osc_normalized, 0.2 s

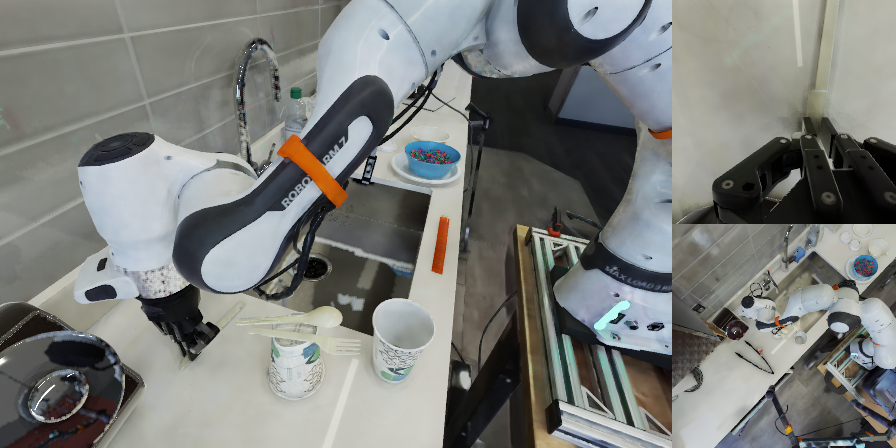R 628 375 14, 0 1 -100, -100 7 0, 13. Camera 326 568 500, 27 -75 -61, -93 -38 5

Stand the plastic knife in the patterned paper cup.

[-0.004, -0.001, 0.103, 0.004, -0.002, -0.002, 1.00]
